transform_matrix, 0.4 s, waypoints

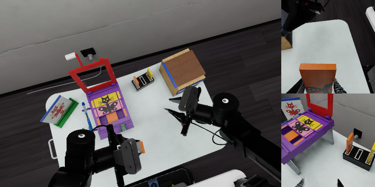R 364 -142 186, 59 69 -42, 71 -69 -14, 35. L 273 13 234, -5 -84 -54, -99 13 -10, 34. Camera 303 -3 807, 21 -9 -97, -34 -94 1
right matrix: 0.387 0.712 0.587 0.364 0.215 -0.688 0.693 -0.142 0.897 -0.142 -0.419 0.186; gripper: 0.035
left matrix: -0.152 -0.987 -0.055 0.273 -0.530 0.128 -0.838 0.013 0.834 -0.098 -0.543 0.234; gripper: 0.034

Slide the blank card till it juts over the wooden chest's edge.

right matrix: 0.787 0.331 0.521 0.469 0.186 -0.932 0.311 -0.213 0.588 -0.148 -0.795 0.169; gripper: 0.023
left matrix: 0.007 -0.996 0.093 0.334 -0.901 -0.047 -0.432 0.038 0.434 -0.081 -0.897 0.217; gripper: 0.022
